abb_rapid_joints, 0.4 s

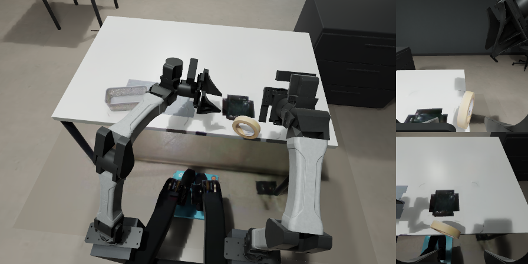R joints -1 84 110 -66 1 0, 345 -258 238, 77 -2 -64, -2 -100 1, 74. L joints -20 120 110 -6 70 15, 441 -79 168, -2 -100 -10, -100 2 0, 74. Camera -113 -44 820, 54 3 -84, 10 -99 3
T_ROB_R: MoveAbsJ [-0.7,84.2,110.4,-66.2,0.8,-0.2], vmax, fine, tool0;
T_ROB_R: g_MoveTo 74.0;
T_ROB_L: MoveAbsJ [-20.4,119.7,109.5,-6.1,70.0,15.3], vmax, fine, tool0;
T_ROB_L: g_MoveTo 74.0;

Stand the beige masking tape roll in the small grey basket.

T_ROB_L: MoveAbsJ [-22.4,129.3,117.5,1.2,78.4,9.3], vmax, fine, tool0;
